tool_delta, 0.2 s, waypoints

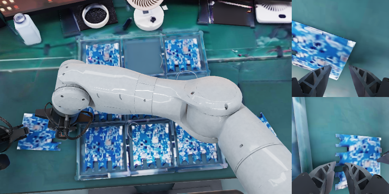R -260 782 192, -37 91 -20, -93 -37 5, 19. L -384 785 182, 9 91 41, -95 20 -22, 33. Camera 805, 0 94 35, 100 0 0

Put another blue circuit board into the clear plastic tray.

R500498504500500502499 L503497502500500501501
